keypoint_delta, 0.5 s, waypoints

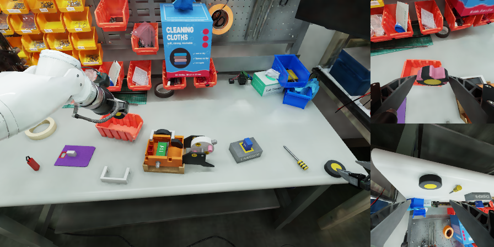R 551 585 364, -27 56 78, -94 0 -33, 83. L -241 488 525, 13 82 55, 98 -2 -19, 63. Camera 658, 0 73 69, 100 0 0

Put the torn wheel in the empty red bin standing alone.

R500500500504500502495500499 L475536552457509497538505483
